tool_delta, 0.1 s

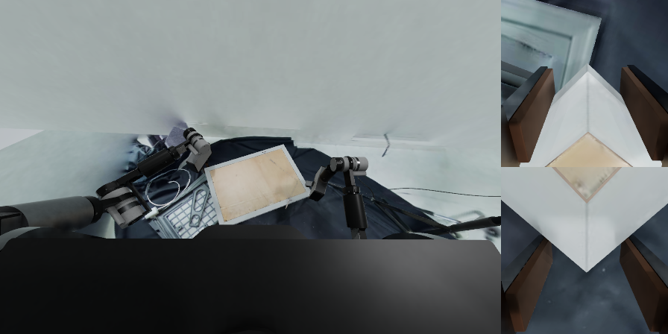R 322 838 332, 0 100 0, 42 0 91, 38. L -253 838 479, -1 100 0, 41 0 91, 36. Base. Camera 929, 0 86 51, 100 0 0

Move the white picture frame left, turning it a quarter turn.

R495511499500500497495 L492499500500499498496 B500500500
